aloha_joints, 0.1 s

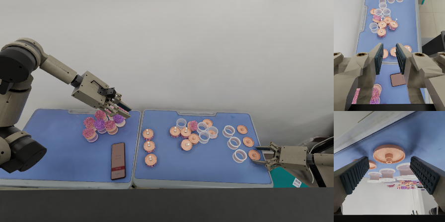R joints 98 -64 84 92 64 -70 -58, 352 -412 18, 36 62 -70, -86 51 0, 66. L joints -132 -89 129 -107 -56 102 22, 426 144 254, 0 -60 -80, -100 1 -1, 21. Base. Head 0 53. Camera 78 0 721, 60 -1 -80, -1 -100 0
[-2.309, -1.552, 2.249, -1.873, -0.979, 1.781, 0.385, 0.28, 1.704, -1.125, 1.469, 1.602, 1.119, -1.220, -1.013, 0.87, 0.000, 0.000, 0.000, 0.001, 0.920]

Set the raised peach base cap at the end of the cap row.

[-2.309, -1.552, 2.249, -1.873, -0.979, 1.781, 0.385, 0.29, 1.705, -1.110, 1.476, 1.629, 1.128, -1.238, -0.994, 0.87, 0.000, 0.000, 0.000, 0.000, 0.919]
